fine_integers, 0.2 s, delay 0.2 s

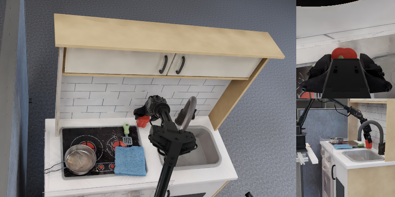R 422 -90 54, 34 -4 -94, -12 -99 0, 51. Camera -208 241 896, 62 -31 -72, -18 -95 25
42184,-9034,5411,30713,-1774,5349,5120

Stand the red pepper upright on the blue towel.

42429,-8613,4792,30686,-1761,5443,4572
